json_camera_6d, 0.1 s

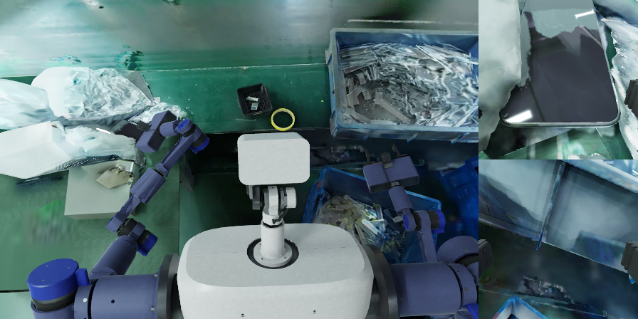R 487 -29 1202, -2 -74 67, 94 -24 -23, 82. L -359 -92 1292, -67 4 74, 39 -83 40, 82. Camera 1218, -1 -35 -94
{"right": {"position": [0.487, -0.029, 1.202], "rotation": [-0.331, -0.624, -0.708, 0.943, -0.236, -0.232], "gripper": 0.082}, "left": {"position": [-0.359, -0.092, 1.292], "rotation": [-0.627, -0.561, -0.541, 0.392, -0.827, 0.403], "gripper": 0.082}}

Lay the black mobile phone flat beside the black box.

{"right": {"position": [0.487, -0.029, 1.202], "rotation": [-0.331, -0.625, -0.707, 0.943, -0.236, -0.232], "gripper": 0.082}, "left": {"position": [-0.362, -0.091, 1.296], "rotation": [-0.635, -0.559, -0.533, 0.389, -0.828, 0.404], "gripper": 0.082}}
